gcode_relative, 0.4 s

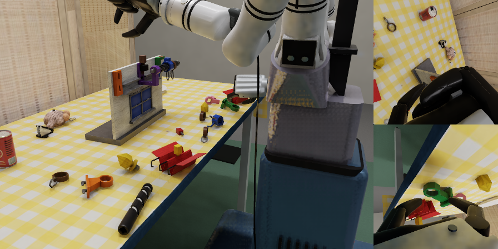R 225 -260 45, 47 -47 -75, 84 51 21, 42, tips -7 68 134, -6 131 141, -14 89 85, -32 88 81, -51 93 79. L 364 265 338, 66 -14 -73, 66 -36 66, 31, tips 13 69 134, 15 122 140, 20 86 84, 37 87 77, 55 94 73. Camera -49 878 391, 36 -86 -35, -92 -39 0

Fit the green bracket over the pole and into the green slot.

T1 G91 G1 X-4.4 Y-2.9 Z-4.2 A-1.0 B0.1 C-0.6 S49.7
T2 G91 G1 X0.0 Y0.0 Z0.0 A0.0 B0.0 C0.0 S33.4
